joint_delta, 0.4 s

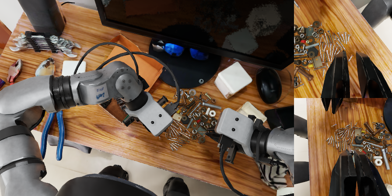R joints -42 -87 35 -25 54 26 51, 230 -114 113, 8 68 -73, 99 -13 -1, 5. L joints -76 54 -69 -12 -32 18 -63, 210 -7 73, -32 -59 -74, -84 53 -7, 12. Camera 110 -4 669, 27 8 -96, 28 -96 0

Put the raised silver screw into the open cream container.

R266594627701230616744495 L419374420628646383374501
